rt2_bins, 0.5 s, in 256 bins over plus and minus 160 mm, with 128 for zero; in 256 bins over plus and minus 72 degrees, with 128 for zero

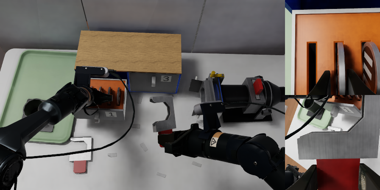R 199 -62 296, 32 70 -64, 37 -71 -60, 40. L 391 178 117, 46 -1 -89, -2 -100 -1, 15. Camera -17 -7 956, 44 1 -90, 3 -100 0

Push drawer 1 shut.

0 128 128 128 128 128 128 255 117 128 163 128 129 128 217
